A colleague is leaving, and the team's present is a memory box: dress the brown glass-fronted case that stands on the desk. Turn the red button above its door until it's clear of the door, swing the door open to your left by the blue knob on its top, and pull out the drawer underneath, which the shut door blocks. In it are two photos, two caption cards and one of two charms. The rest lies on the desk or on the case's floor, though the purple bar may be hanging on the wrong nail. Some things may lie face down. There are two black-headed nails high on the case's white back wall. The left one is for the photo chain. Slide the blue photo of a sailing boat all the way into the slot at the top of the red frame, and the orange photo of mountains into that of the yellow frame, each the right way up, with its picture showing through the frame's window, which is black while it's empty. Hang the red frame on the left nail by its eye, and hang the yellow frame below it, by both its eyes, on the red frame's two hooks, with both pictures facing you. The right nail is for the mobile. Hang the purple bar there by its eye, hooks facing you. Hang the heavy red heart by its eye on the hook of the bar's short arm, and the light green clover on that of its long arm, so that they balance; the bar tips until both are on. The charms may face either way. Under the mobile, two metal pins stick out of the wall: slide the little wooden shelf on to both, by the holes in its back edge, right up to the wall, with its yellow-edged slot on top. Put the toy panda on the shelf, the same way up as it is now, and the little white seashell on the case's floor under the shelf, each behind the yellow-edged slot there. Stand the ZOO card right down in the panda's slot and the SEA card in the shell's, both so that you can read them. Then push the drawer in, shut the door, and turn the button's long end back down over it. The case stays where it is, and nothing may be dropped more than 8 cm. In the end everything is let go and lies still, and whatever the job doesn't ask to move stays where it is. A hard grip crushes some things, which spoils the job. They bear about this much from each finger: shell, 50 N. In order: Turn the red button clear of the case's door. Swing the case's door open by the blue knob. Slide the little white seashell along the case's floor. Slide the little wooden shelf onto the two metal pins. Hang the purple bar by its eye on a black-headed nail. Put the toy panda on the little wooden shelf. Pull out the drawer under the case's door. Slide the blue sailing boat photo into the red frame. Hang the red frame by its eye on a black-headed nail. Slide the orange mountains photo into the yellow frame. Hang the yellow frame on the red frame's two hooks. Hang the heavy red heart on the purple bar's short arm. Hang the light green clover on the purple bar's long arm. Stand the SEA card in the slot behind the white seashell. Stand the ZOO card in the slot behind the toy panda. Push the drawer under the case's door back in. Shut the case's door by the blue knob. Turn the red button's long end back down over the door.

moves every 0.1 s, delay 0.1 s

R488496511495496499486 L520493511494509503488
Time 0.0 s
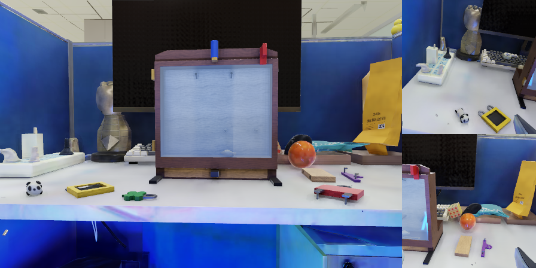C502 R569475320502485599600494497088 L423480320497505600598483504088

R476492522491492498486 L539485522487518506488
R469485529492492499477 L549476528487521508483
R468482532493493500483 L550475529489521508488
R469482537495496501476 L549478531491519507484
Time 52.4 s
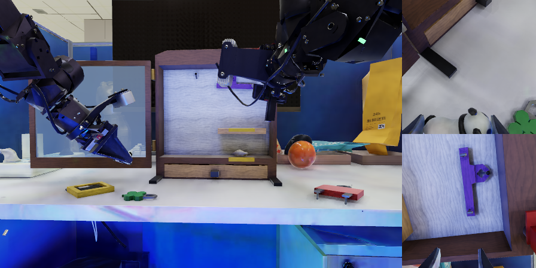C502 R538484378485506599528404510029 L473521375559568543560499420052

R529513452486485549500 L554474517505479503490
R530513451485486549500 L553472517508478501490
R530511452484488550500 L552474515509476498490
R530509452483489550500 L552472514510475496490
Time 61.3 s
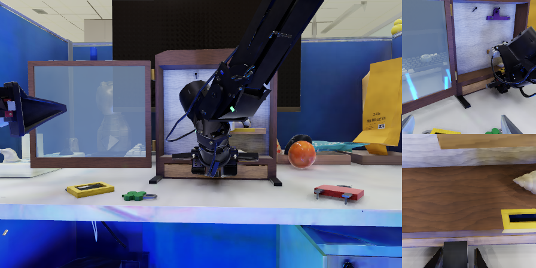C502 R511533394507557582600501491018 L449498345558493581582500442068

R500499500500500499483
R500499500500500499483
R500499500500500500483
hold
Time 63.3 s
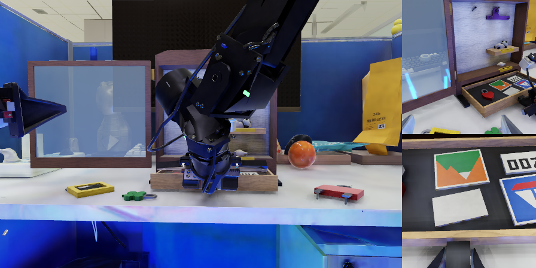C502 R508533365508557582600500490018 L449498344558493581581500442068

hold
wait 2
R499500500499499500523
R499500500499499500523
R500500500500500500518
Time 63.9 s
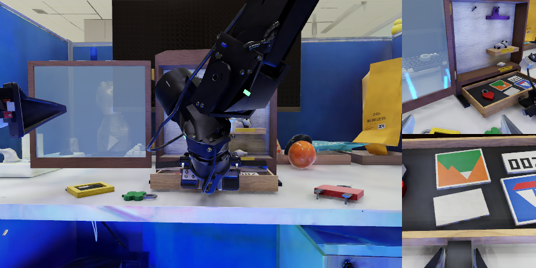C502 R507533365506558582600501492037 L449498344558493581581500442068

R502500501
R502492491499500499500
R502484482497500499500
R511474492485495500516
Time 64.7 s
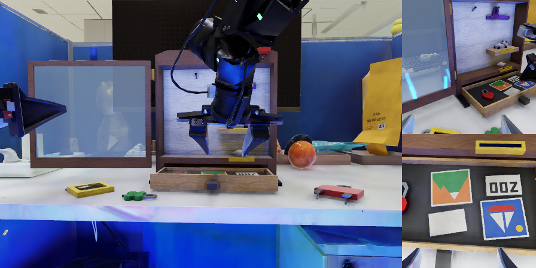C502 R517515369497582557600503501065 L449498344558493581581500442068

R538498512470495495500
R525516506481497496500
R510529498490498498500
R497522497496498500500
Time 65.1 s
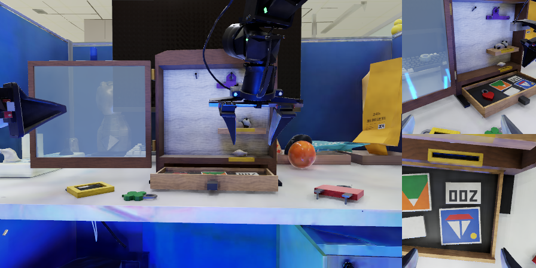C502 R528517373499593536600500503065 L449498344558493581581500442068

R497510500
R499502501
R499503500
R499503499
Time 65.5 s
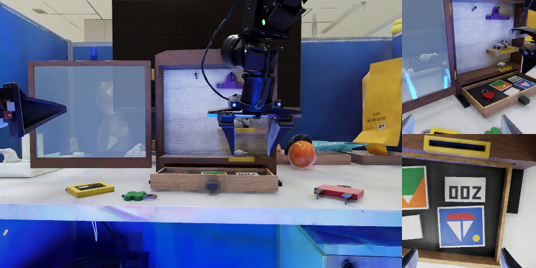C502 R527519373498594535600501503065 L449498344558493581581500442068

R500503499
R500503499
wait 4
R500510502
R499517503
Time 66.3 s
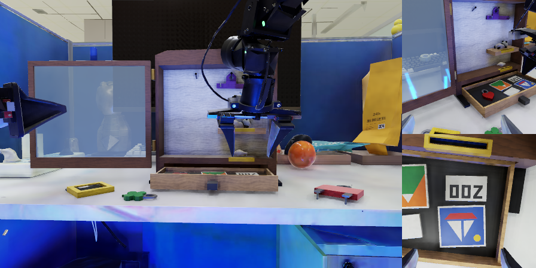C502 R527521373498594535600501504065 L449498344558493581581500442068

R499519504
R500510504
R500507503
R500508503
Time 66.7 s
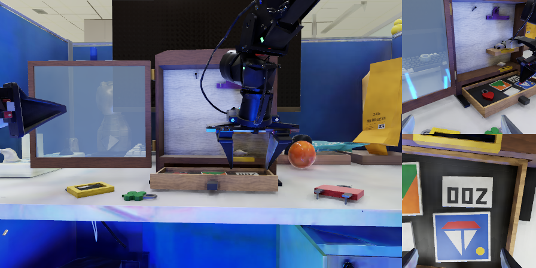C502 R526526374498594535600501504065 L449498344558493581581500442068

R500509503
R500508502
R500505502
R500505502
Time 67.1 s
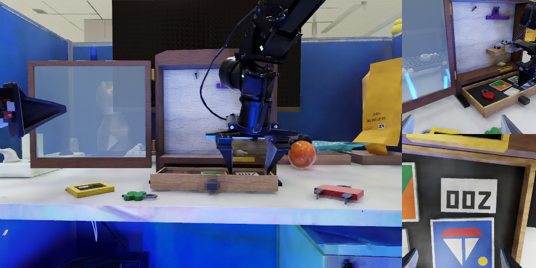C502 R526530375498594534600501504065 L449498344558493581581500442068

R501506501
R501507501
R500504501
R500503500
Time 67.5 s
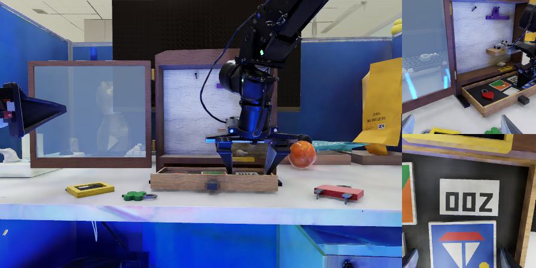C502 R526531375498594535600501504065 L449498344558493581581500442068

R501503499
R501503499
R501504499
R501504499
R501503499
R501503498
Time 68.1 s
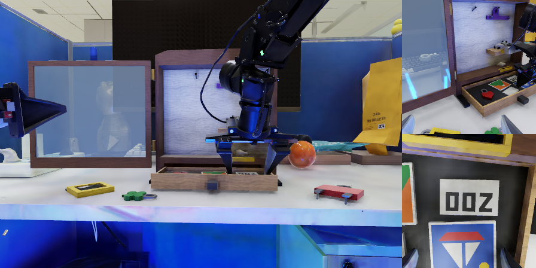C502 R526531376498593536600501504065 L449498344558493581581500442068

R500503498
R500503498499500500460
R500503498499500500460
R500503497498499500460
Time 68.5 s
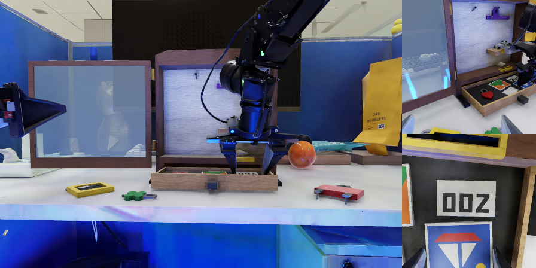C502 R527531376498593536600500503053 L449498344558493581581500442068

R500502497498500500460
R500502497498500500460
R500502497
R500503497
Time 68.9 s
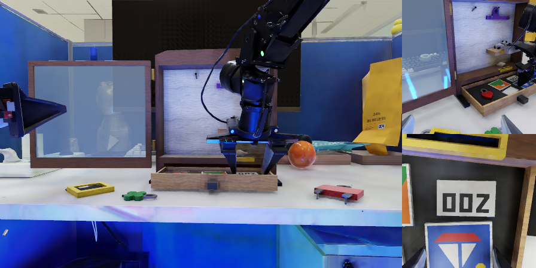C502 R527531376498593536600500504053 L449498344558493581581500442068

R500503497
R500502497
R500502497
R501503497
R501503497
R500502497
R499490494 L521503502508506514488
R499478491 L542507504516511527488
R499470488499502501490 L553511505522514534480
R498462490500504503490 L552513506524514535486
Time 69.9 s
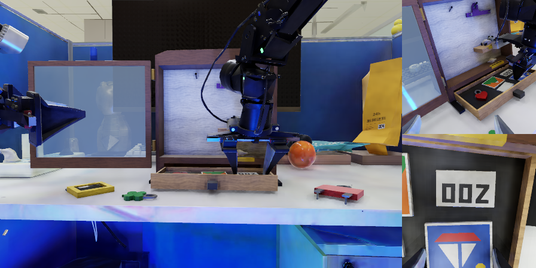C502 R527528373499595532600500503053 L462500345569497572569530434050

R501469481496517509490 L551514507526514534480
R505479472492530514490 L551515506527514533486
R506486473491532514490 L552515506527514533482
R504488478493528512490 L551515506528515532488
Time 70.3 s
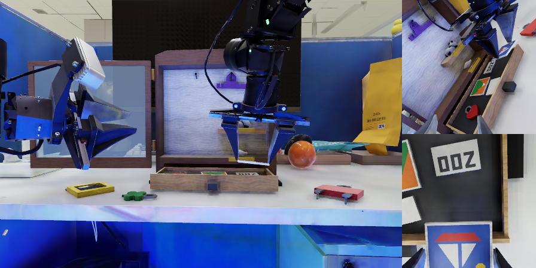C502 R527521364493597524596513476053 L483504348582506556534575443025

R503489485495521508490 L550516507529516531493
R502489489497516506490 L549517506529517530500
R501490493498511504490 L548515505529518530500
R501490496500508503490 L546514505529519529500
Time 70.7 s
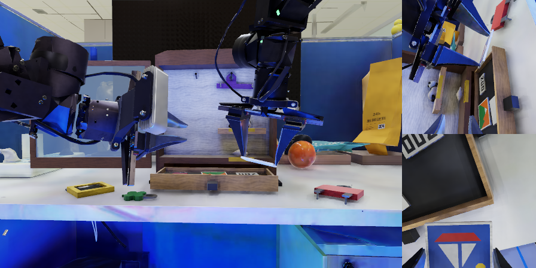C502 R528520358490598519587517454053 L503509350589520541491596474019

R501491499501505502490 L532513505518512519500
R501491502502503501490 L520512504506505509500
R501491502 L512508504501501503500
R501492502 L509503504
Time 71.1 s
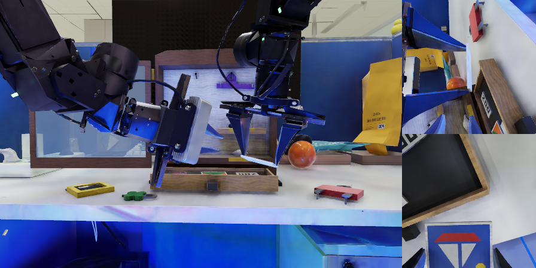C502 R528520358490598518585518451053 L512513352589529535473596490019

R501492502 L507500502
R501494502 L505499501
R501496502 L503499501
R501497502 L502499501
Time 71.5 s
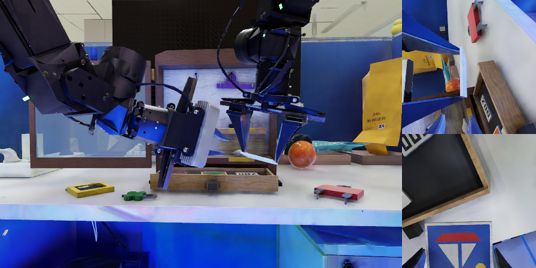C502 R528518358489598519585519451053 L514514353589529535473596490019

R501498501 L502498500
L501498500
L501498500
L501498500
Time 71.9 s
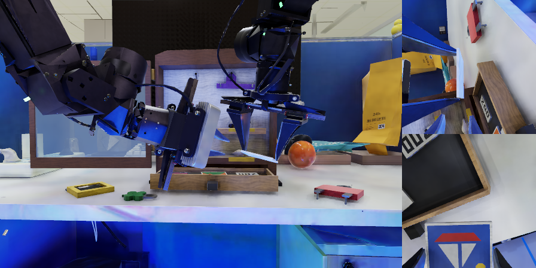C502 R528518358490597520585519451053 L514513353589529535473596491019

L501498500
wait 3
L507501503499500500500
L513503506
L512506504498500501500
L509508503497500502500
L508506504
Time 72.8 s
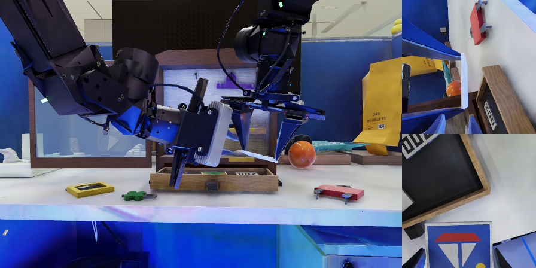C502 R528518358490597520585519451053 L519513355589529534473596490019

L507506503
L505505501
L505505501
L506505502
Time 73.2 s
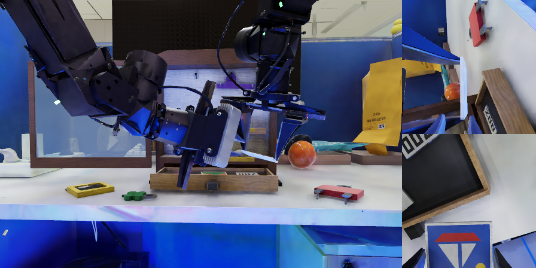C502 R528518358490597520585519451053 L521514356589530534472595490019

L506505502
L505505502
L503504501
L501504500
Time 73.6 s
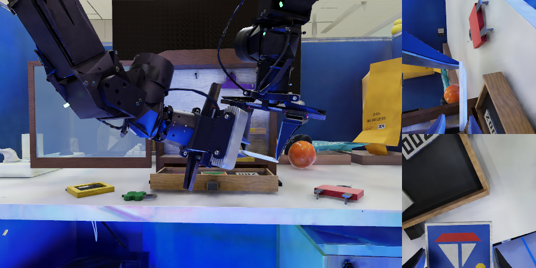C502 R528518358490597520585519451053 L523515356589530534472595490019

L500503500
L499503500
L500503500
L500503500
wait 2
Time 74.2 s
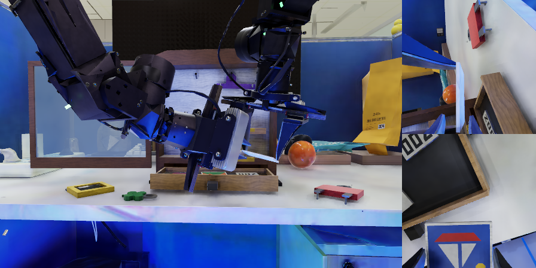C502 R528518358490597520585519451053 L523516356589530534472595489019

hold
L500500500500500500481
L500500500500500500481
L500500500500500500494
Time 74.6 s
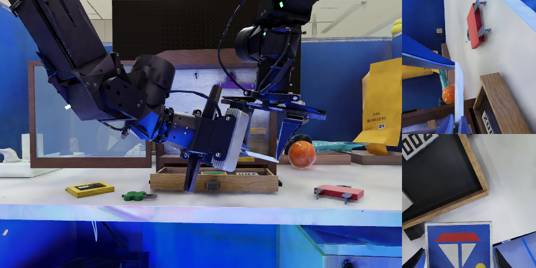C502 R528518358490597520585519451053 L523516356589531534472595489002

hold
hold
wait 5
R500500500500500500514
R500500500500500500512
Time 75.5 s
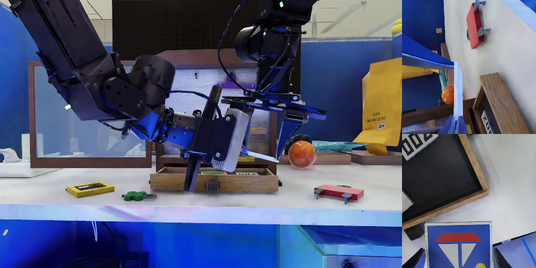C502 R528518358490597520585519451054 L523516356589531534472595489002

R500500500500500500509
hold
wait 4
R501490497
R502480495
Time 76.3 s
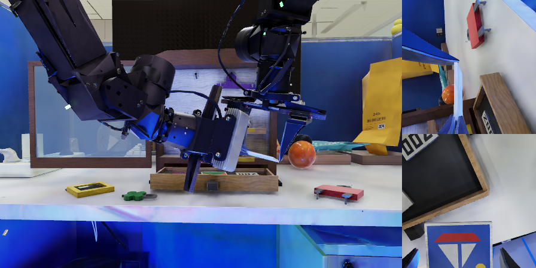C502 R528517358490598520585519451063 L523516356589530534472595489002

R518485498501503496507
R535497501502507492507
R552509501502510486511
R557512502503512484508
